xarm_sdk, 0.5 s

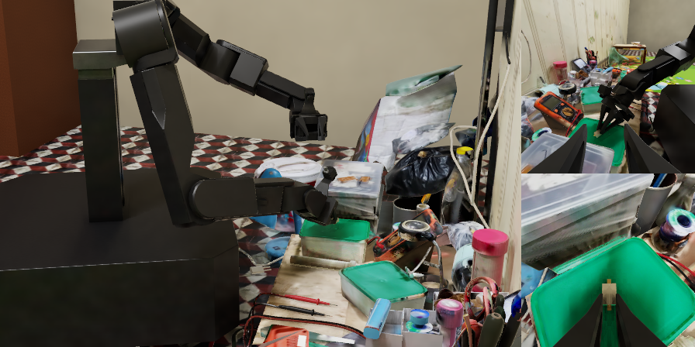R 559 -53 96, 60 50 -62, 64 -76 0, 12. L 545 112 266, 0 -100 -3, -100 0 0, 36. Base. Camera 142 -1822 873, 12 93 -34, 99 -13 0
right.set_servo_cartesian([558.8, -53.4, 95.9, -179.9, -51.5, 40.1])
right.set_gripper_position(105)
left.set_servo_cartesian([544.8, 111.7, 265.5, 174.7, -88.4, -84.6])
left.set_gripper_position(310)
base.move(0.0, 0.0, 0.0)

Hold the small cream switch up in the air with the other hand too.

right.set_servo_cartesian([560.8, -52.2, 92.0, -180.2, -52.6, 40.1])
right.set_gripper_position(0)
left.set_servo_cartesian([544.8, 112.8, 265.4, 174.5, -88.4, -84.3])
left.set_gripper_position(319)
